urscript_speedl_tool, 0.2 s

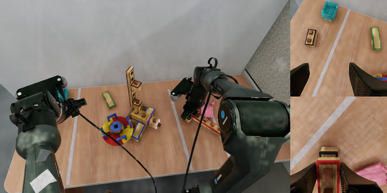R 189 597 363, 0 100 0, 64 0 77, 31. L -264 459 272, -25 85 46, 87 -1 49, 58. Camera 657, 0 80 60, 100 0 0

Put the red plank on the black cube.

speedl(in_tool([0.001, -0.004, 0.005, 0.00, 0.00, 0.00]), a=5) # right
rq_move(255) # right
speedl(in_tool([0.000, 0.000, 0.000, 0.00, 0.00, 0.00]), a=5) # left
rq_move(102) # left
